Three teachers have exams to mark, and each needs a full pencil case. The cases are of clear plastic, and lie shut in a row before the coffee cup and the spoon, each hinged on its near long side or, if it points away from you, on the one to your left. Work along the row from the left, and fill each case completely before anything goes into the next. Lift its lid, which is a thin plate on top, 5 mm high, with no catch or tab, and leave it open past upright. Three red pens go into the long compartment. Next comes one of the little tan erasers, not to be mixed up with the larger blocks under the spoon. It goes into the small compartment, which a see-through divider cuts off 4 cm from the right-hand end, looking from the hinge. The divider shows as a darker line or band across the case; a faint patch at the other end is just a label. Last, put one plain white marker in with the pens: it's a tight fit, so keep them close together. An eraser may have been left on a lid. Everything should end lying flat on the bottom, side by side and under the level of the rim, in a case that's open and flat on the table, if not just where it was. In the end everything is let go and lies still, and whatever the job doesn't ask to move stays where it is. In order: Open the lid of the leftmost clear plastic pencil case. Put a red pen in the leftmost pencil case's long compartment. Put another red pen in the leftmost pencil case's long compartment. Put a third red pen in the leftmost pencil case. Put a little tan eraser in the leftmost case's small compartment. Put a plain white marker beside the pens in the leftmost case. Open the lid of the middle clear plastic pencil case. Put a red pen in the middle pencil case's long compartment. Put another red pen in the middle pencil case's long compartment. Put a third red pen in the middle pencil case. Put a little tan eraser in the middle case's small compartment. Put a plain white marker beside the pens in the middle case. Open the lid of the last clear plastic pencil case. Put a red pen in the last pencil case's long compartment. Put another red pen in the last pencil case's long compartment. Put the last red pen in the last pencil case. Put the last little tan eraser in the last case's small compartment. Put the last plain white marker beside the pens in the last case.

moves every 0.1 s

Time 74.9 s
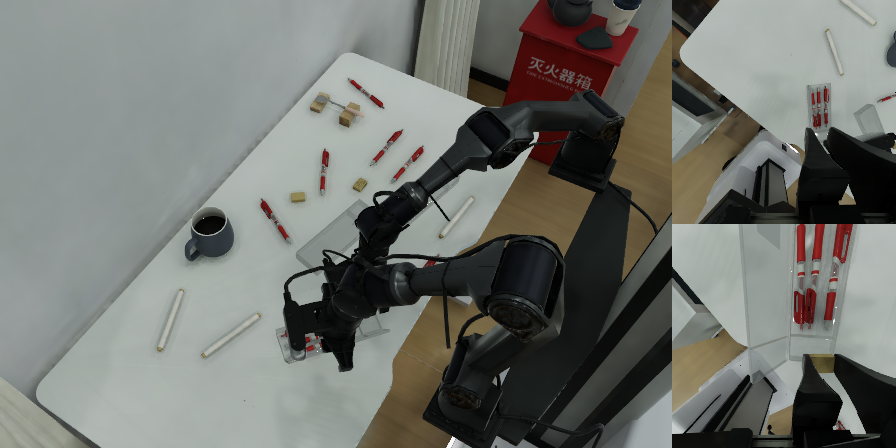C555 R516798407496598483464514592032 L496758369477597511479484596023

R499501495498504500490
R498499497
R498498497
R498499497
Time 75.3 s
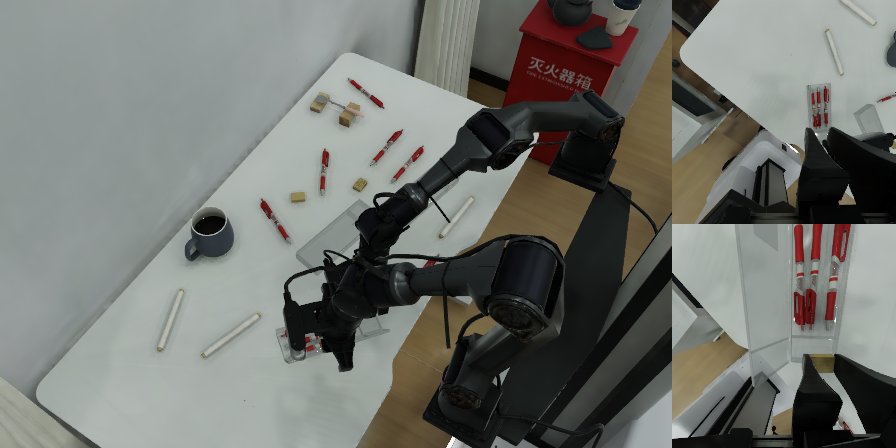C555 R516798406496598483467515593032 L496758369477597511479484596023

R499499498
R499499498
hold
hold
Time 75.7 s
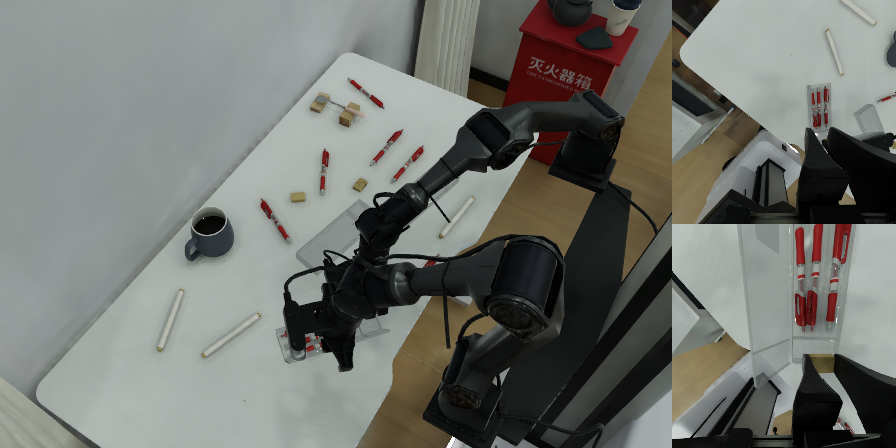C555 R516798405495598482467516593032 L496758369477597511479484596023

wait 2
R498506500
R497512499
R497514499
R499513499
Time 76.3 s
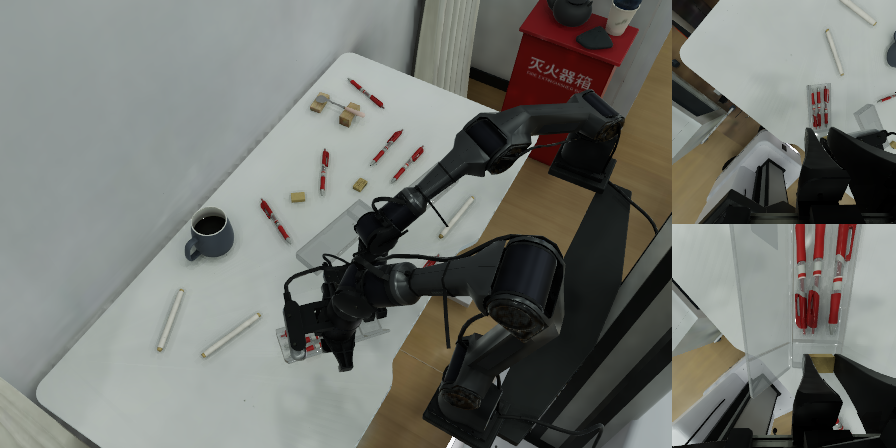C555 R516802405496598482467516593032 L496758369477597511479484596023

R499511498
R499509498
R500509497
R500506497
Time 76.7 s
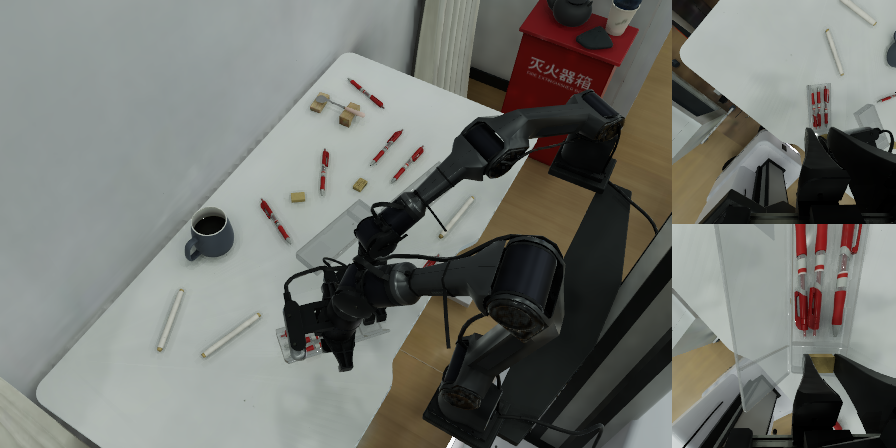C555 R516805405496598482467516593032 L496758369477597511479484596023

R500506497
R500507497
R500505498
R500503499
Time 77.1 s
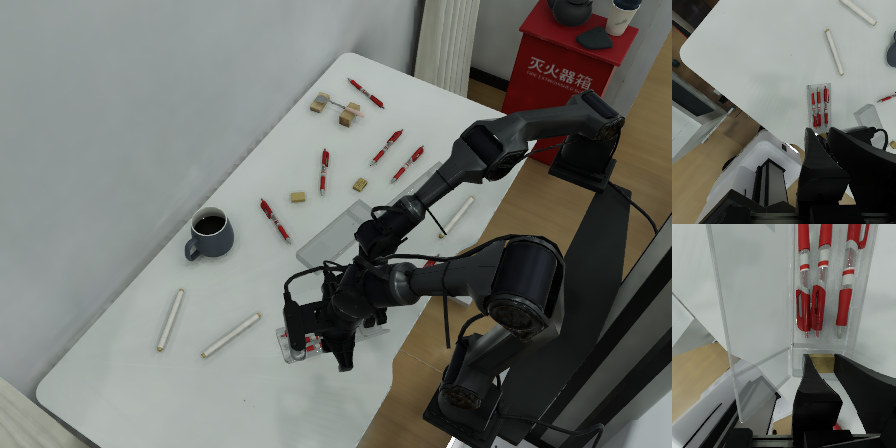C555 R516806405496598482467516593032 L496758369477597511479484596023

hold
hold
hold
R500501499500500500514
R500501499500500500506
